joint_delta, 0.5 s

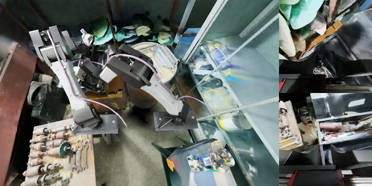R joints 60 142 87 18 -17 -13, 257 322 148, 12 81 -57, 99 -15 1, 42. L joints 22 149 104 -13 43 43, 552 321 133, 61 -50 -61, -59 -81 6, 61. Camera -81 3 753, 41 -4 -91, -5 -100 2

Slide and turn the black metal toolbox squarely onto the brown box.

R494523553516556511498 L470542567452534534499
